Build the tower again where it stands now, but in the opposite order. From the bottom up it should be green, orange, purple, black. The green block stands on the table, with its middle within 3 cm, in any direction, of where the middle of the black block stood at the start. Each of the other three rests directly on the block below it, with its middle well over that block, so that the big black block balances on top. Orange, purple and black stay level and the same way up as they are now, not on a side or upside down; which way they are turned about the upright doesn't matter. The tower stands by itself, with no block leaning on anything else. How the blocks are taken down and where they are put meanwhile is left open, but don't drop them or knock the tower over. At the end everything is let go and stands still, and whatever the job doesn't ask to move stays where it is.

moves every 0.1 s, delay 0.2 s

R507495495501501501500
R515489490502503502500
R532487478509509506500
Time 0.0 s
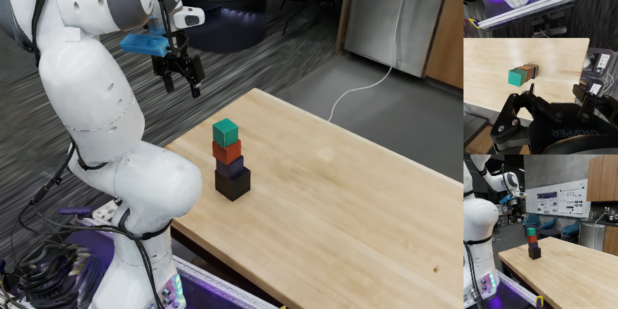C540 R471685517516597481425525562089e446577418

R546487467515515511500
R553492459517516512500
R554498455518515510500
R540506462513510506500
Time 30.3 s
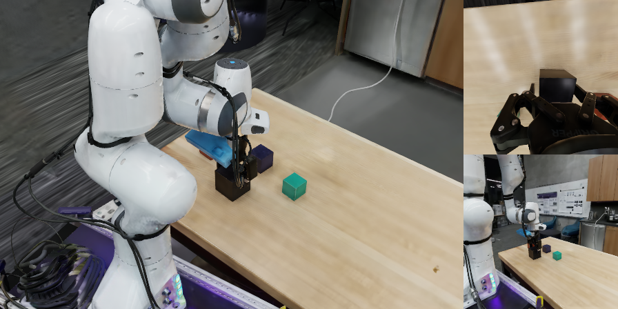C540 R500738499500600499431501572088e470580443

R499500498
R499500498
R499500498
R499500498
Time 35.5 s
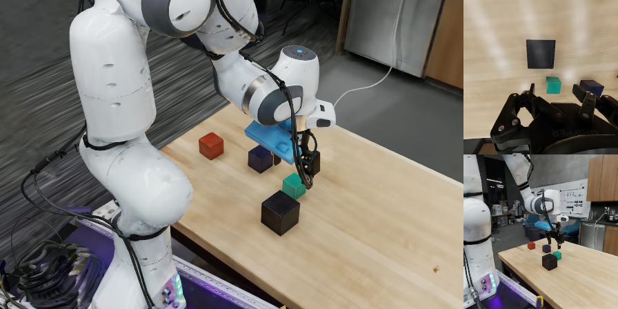C540 R537722491502600504432499573088e471578434

R507531510496502502500
R505521504497502501500
R503510503498502500500
R502504502
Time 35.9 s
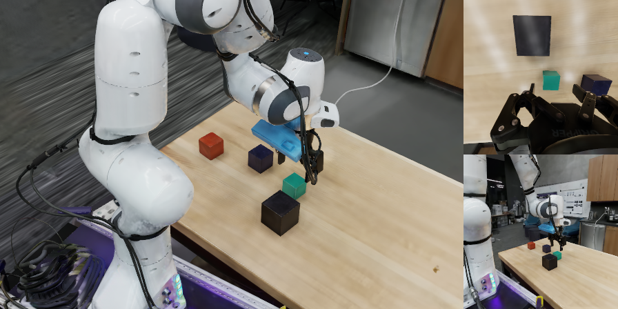C540 R539731495500600501432499573088e479582441

R500502501
hold
R499502500
R500502499
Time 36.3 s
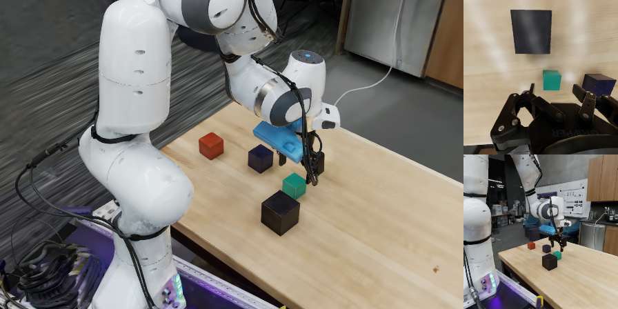C540 R540731496500600501433500574088e480582443

R500502499
hold
hold
hold
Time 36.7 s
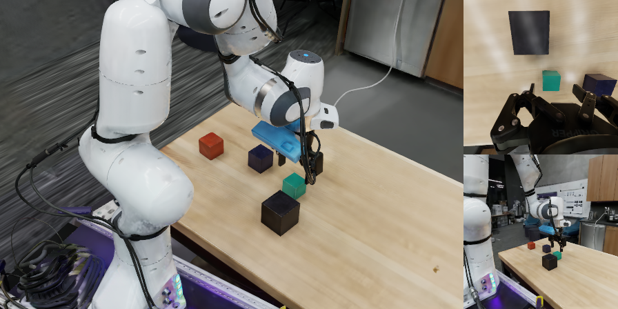C540 R539732496500600500433500575088e480583443

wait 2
R501513499
R501526499500499500500
R501533499
R500535499
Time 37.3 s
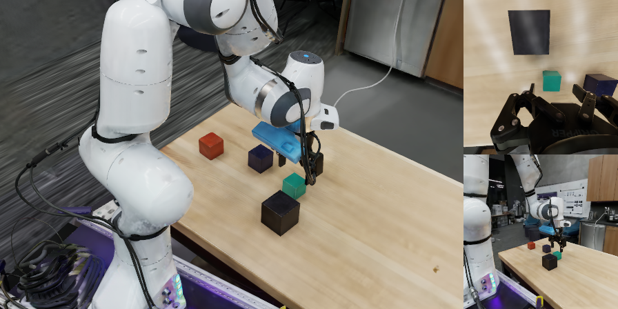C540 R540733496500600500434500575088e482584444

R501525500
R502514501
R503504502
R503499501
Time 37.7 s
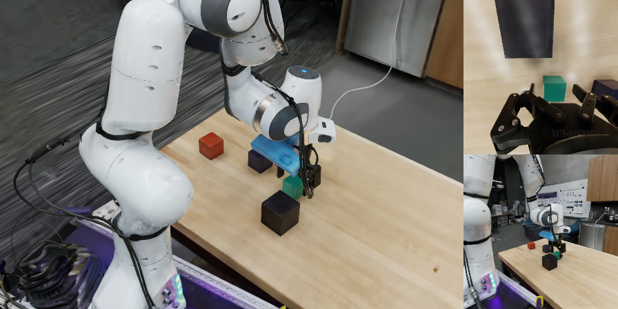C540 R539742495500600499433500575088e486587448

R502498501
hold
hold
hold
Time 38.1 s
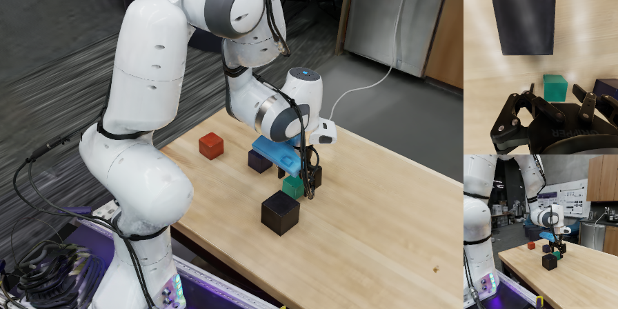C540 R540742496500600500433500575088e487588449

R499499499500499500460
R499499499500499500460
R499499499500499500460
R499499499500499500460
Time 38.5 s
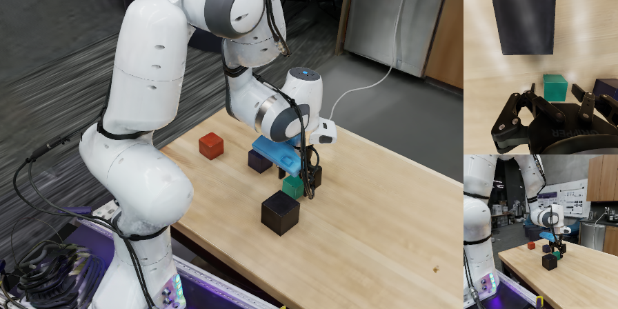C540 R540742496500600500433500575080e487588449

R499499499500499500460
R499499499500500500460
R496486499500500500460
R492473499500500500460
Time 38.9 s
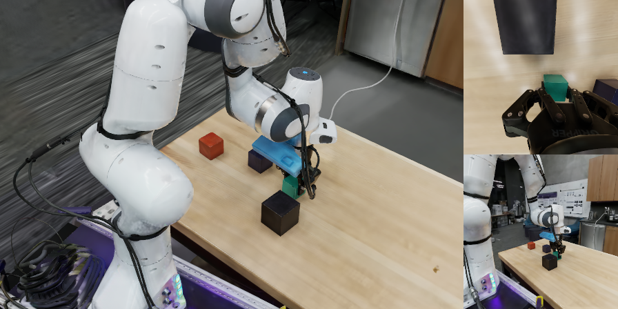C540 R540742496500600500433500574045e487587449

R469460501500500501460
R446452501
R422461501499500501490
R406473501
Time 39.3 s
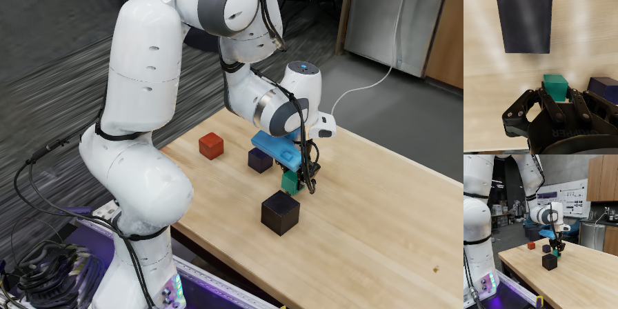C540 R536736498500600500431500573045e481584445

R407494499
R415509497
R440522496
R460531497
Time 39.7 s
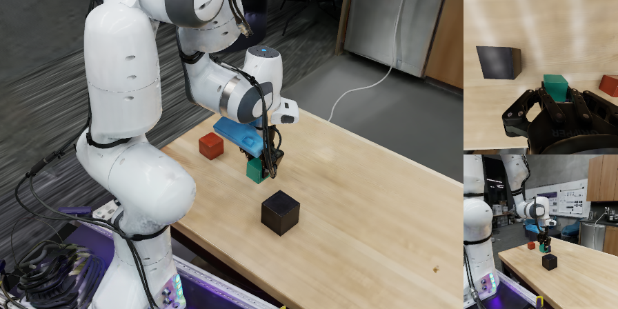C540 R510732500499600499430500571045e471579440

R479529499
R490528501500503500490
R495519503
R498512504500503500490
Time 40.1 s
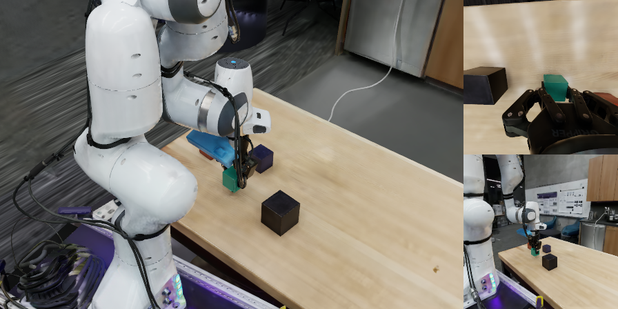C540 R500739498500600499429501571045e470580442

R500506504500503500490
R501503505501503500490
R501502506501503500490
R501502505500503500490
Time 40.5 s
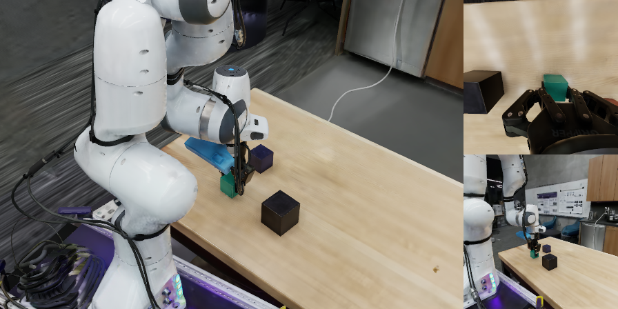C540 R500741498500600499429500571045e473581445

R501502504500503500490
R500502504
R500501502
hold
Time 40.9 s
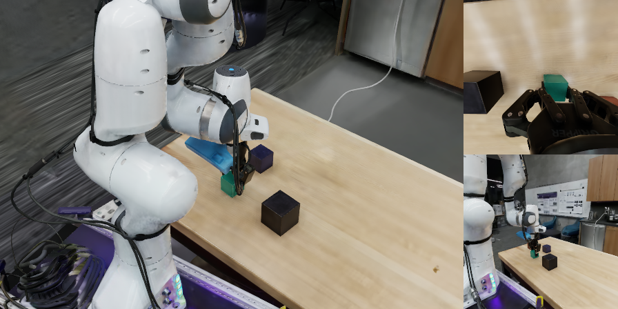C540 R500742499500600500431500572045e473582446

hold
hold
hold
R500499500500500500540
R500499500500500500540
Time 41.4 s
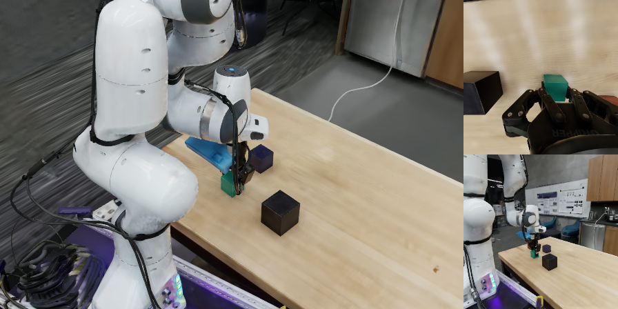C540 R500742499500600500432500573045e473582446

R499485501500500500540
R499472502500500500536
R491456519500500500527
R484444534499499500517
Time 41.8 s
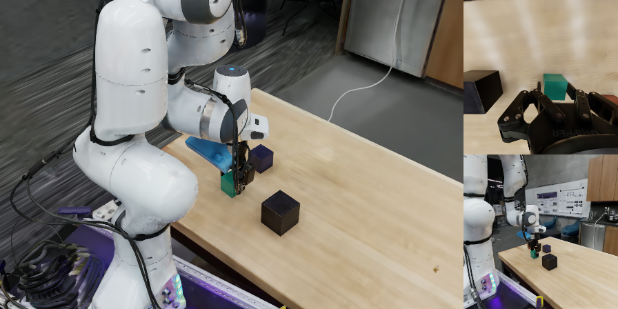C540 R500741500500600500432500574071e472581445

R475451555499499500508
R467463569
R464484573
R465502572
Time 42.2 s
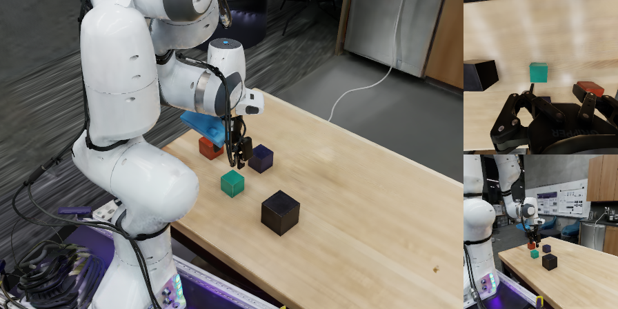C540 R495727515502600501432500573089e466579442

R474516557497501503500
R481525544497501503500
R490522525497501503500
R495515513497501502500
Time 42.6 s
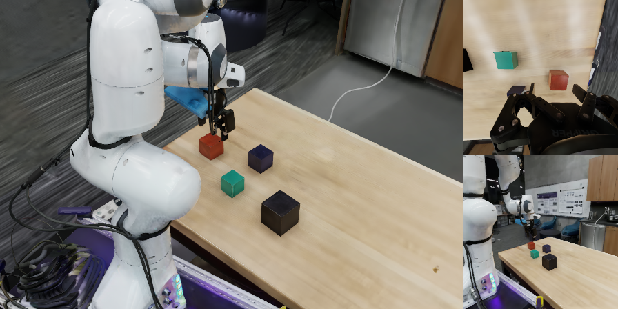C540 R487725532502600502432500573089e467581447

R498508506
R499502502
hold
R499500498
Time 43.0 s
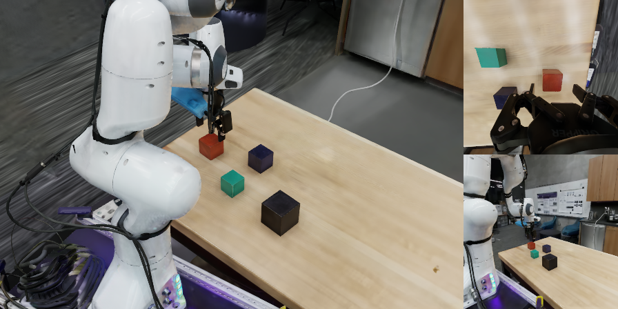C540 R485730537500600501433499574089e471584454

R498500498
R498501498
R498500499
hold
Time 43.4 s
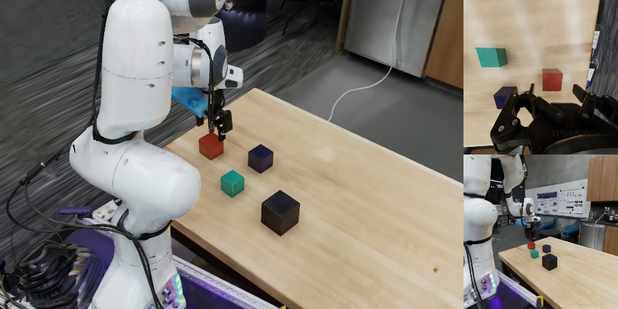C540 R485730537500600500433500574089e471584454

hold
hold
hold
hold
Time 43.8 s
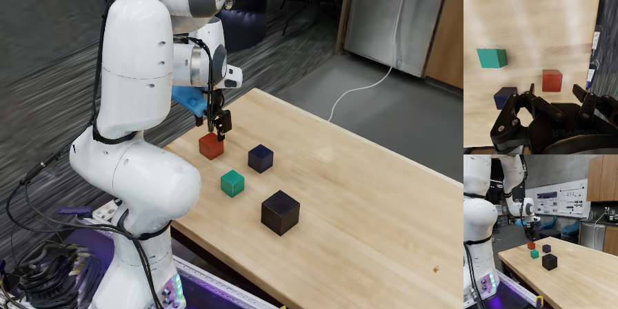C540 R485730537500600500432500574089e471585455

hold
R500514500
R500528500500499500500
R501535501
R501537503
R502527504
R501516505
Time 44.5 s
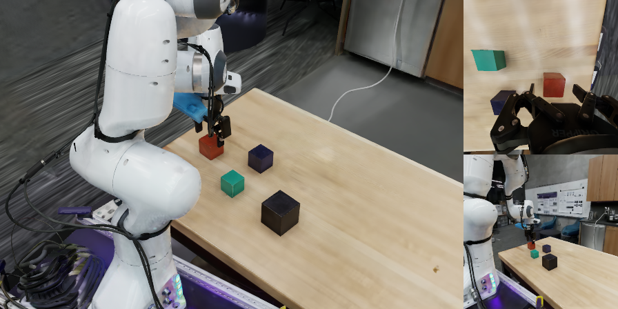C540 R484736536500600498432502573089e473587458

R501506506
R502501506
R502499505
R502500503
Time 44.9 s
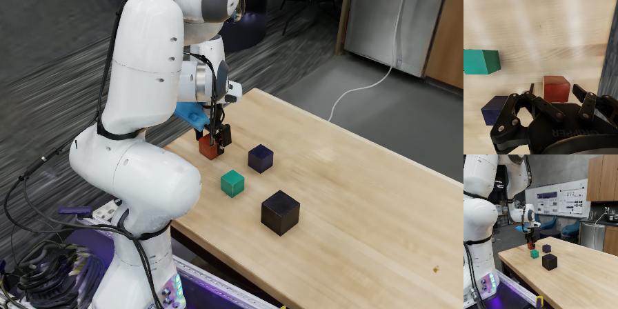C540 R484741536499600498432501573089e476590462

hold
hold
hold
R499501498
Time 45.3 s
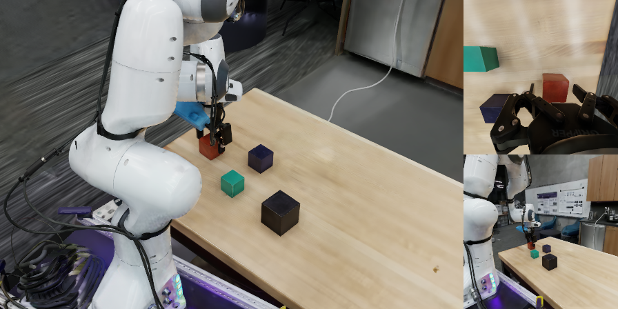C540 R485741537500600499432501573089e475590462

R499501498
R499500497
R499500498
R500500498
hold
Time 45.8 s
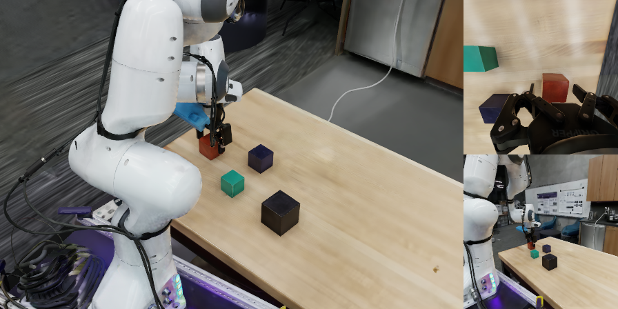C540 R485741537500600500432500573089e475590462

hold
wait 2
R500498500500500500460
R500498500500500500460
R500498500500500500460
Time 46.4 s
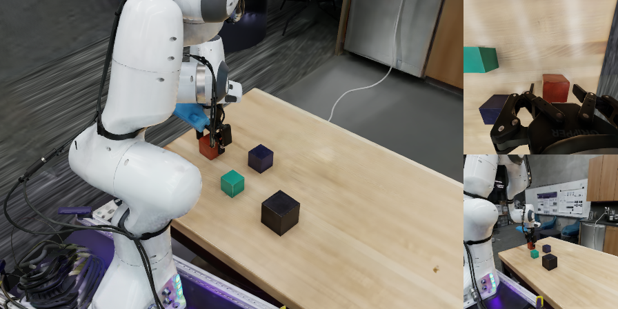C540 R485742537500600499432500573085e475590462

R500498500500500500460
R500498500500500500460
R500498500500500500460
R502486495500500500460
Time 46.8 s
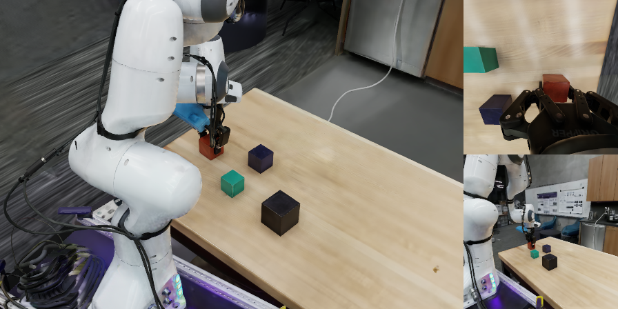C540 R485742537500600500432500573051e475590462

R504475490500500500460
R511461470500500500460
R518451450
R525450430
